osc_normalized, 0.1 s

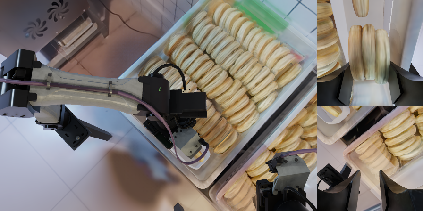R 245 -249 227, 25 33 -91, 79 -61 -1, 33. L 225 44 107, -4 -31 -95, -100 3 4, 53. Camera 149 -7 795, 15 15 -98, 70 -72 0

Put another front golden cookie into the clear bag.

[0.000, 0.000, 0.000, 0.000, 0.000, 0.000, 0.21, -0.004, 0.004, -0.020, 0.000, 0.000, 0.000, -0.14]
